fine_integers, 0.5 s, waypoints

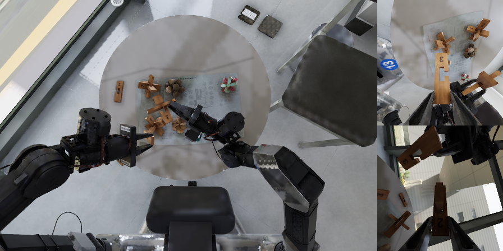R 445 59 619, 46 87 15, 7 -21 97, 25. L 338 123 637, 23 -59 -77, 94 -7 33, 24. Camera 302 0 1161, 15 2 -99, 0 -100 -2
44475,5934,61877,6084,17991,21873,2461,33811,12285,63677,19032,15883,-2843,2449

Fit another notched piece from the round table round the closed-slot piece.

44517,5965,61876,6077,17978,21876,0,39600,15971,68191,12579,19463,-5115,0
